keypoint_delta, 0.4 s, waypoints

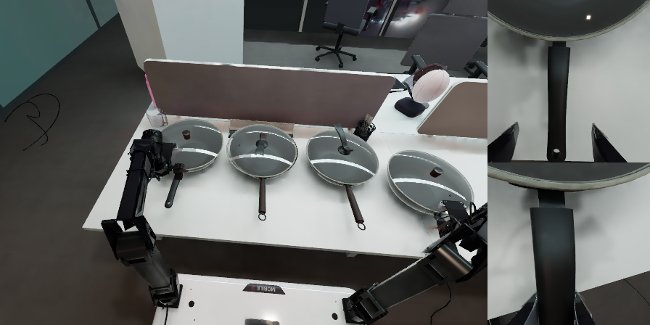R 755 777 312, 30 93 23, 94 -25 -22, 27. L -261 697 495, 3 94 33, 100 0 -7, 60. Camera 874, 2 78 63, 100 -2 0

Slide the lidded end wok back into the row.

R533485537514486524464499542 L500500500505500500496500500
